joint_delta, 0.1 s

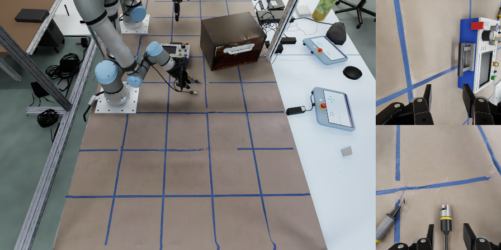R joints 74 -84 154 -197 -85 -6, 440 -335 79, 57 -9 -82, -15 -99 1, 39. L joints -60 -84 -134 -81 55 44, 360 254 128, -5 -71 -71, -5 -71 71, 43. Camera 436 -1136 1006, 0 49 -87, 100 -1 0

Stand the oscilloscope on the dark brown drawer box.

R500500500500500500501 L478495486533489476487
